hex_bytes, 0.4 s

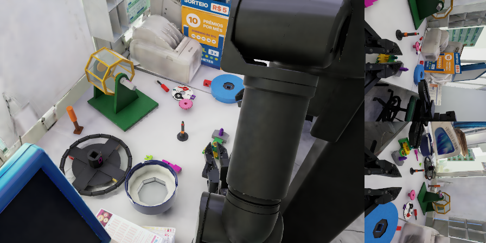R 205 776 743, -95 22 -19, -20 1 98, 25. L 103 790 551, -8 19 98, 100 1 8, 18. Camera 847, 0 77 64, 100 0 0

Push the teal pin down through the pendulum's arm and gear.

7FAA218795F76DB8BAC208058047B08008017FFD07
